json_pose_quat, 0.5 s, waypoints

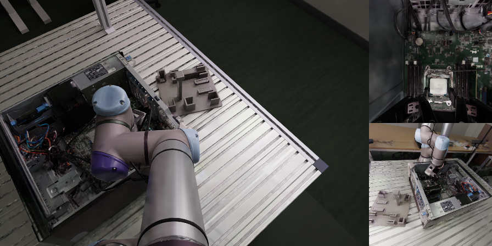R 332 -64 60, 0 1 -100, 100 0 0, 45. Camera -10 5 824, 38 -31 -87, -62 -79 1
{"arm": {"position": [0.332, -0.064, 0.060], "rotation": [0.003, -0.708, -0.706, -0.001], "gripper": 0.045}}

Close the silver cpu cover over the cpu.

{"arm": {"position": [0.333, -0.069, 0.045], "rotation": [0.002, -0.708, -0.707, -0.002]}}
